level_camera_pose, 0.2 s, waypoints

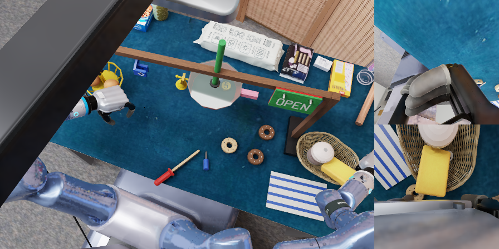R 556 945 187, 0 100 0, 70 0 71, 76, tips -23 59 137, -29 153 136, -29 83 76, -47 87 73, -63 88 64. L -224 940 368, 17 89 -43, 84 9 53, 43, tips 33 78 135, 38 139 133, 36 85 76, 53 87 71, 70 91 66. Camera 1083, 0 94 35, 100 0 0
R639736297500600500570500571076t500500500i500500500m500500500r500500500l500500500 L444735342517589457584509553043t500500500i500500500m500500500r500500500l500500500

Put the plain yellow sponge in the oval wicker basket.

R638738296494600500577505564084 L444735342517589457584509553047t500501500
